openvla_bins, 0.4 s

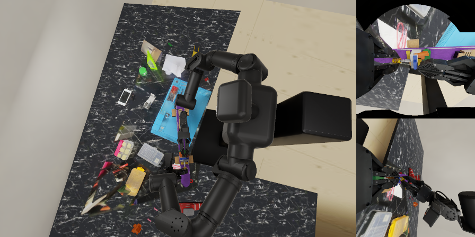R 38 232 1109, 6 100 7, -100 6 -1, 8. L 42 333 1119, 49 9 87, 87 -15 -48, 19. Camera 1259, 0 -19 -98

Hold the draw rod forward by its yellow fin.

128 128 128 128 128 128 0 127 127 126 128 128 128 29
